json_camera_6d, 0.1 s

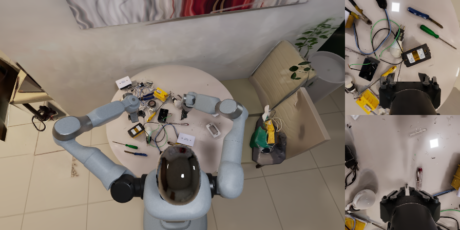R 73 26 1510, -17 45 88, -8 88 -47, 12. L -237 27 1350, 0 31 95, -96 26 -8, 70. Camera 1378, 0 -46 -89
{"right": {"position": [0.073, 0.026, 1.510], "rotation": [0.982, 0.148, 0.116, -0.078, 0.882, -0.465], "gripper": 0.012}, "left": {"position": [-0.237, 0.027, 1.350], "rotation": [0.269, 0.917, -0.294, -0.963, 0.255, -0.084], "gripper": 0.070}}

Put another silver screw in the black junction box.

{"right": {"position": [0.073, 0.028, 1.515], "rotation": [0.982, 0.150, 0.117, -0.079, 0.881, -0.466], "gripper": 0.013}, "left": {"position": [-0.237, 0.027, 1.350], "rotation": [0.271, 0.917, -0.294, -0.963, 0.257, -0.083], "gripper": 0.070}}
